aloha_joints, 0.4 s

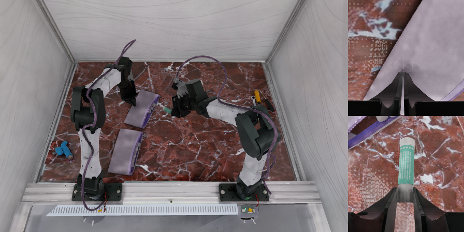R joints 31 104 63 -3 -21 4, 355 -14 73, 38 66 -65, 66 -69 -31, 18. L joints -12 128 102 -53 6 -23, 432 190 35, 17 -15 -97, 18 -97 18, 0. Camera -174 -3 941, 50 -1 -86, 0 -100 1
[-0.208, 2.230, 1.789, -0.925, 0.112, -0.398, 0.00, 0.536, 1.822, 1.108, -0.060, -0.373, 0.076, 0.21]

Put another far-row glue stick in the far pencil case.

[-0.205, 2.245, 1.789, -0.924, 0.114, -0.402, 0.00, 0.583, 1.881, 0.968, 0.311, -0.473, -0.215, 0.04]
